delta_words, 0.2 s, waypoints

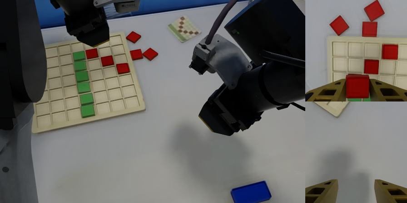R 105 456 291, -38 87 31, 64 1 77, 40. L -101 472 470, 27 95 16, 29 8 -96, 23. Camera 546, 0 84 55, 100 0 0

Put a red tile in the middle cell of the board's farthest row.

R right 0 open 1 L left 46 up 12 away 35 tipaway 3 cw 3 close 23
